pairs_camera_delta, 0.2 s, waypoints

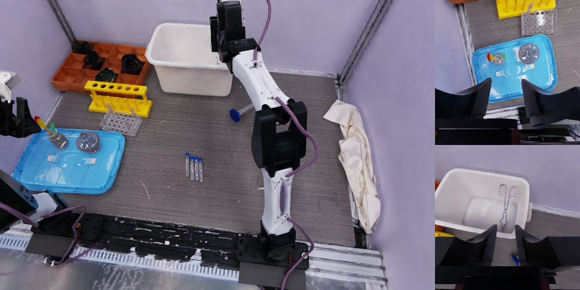R 20 -328 856, -9 -58 81, 100 -8 5, 36. L -537 -58 764, 21 -19 96, 96 25 -16, 59. Camera 828, 0 -53 -85

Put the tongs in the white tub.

done
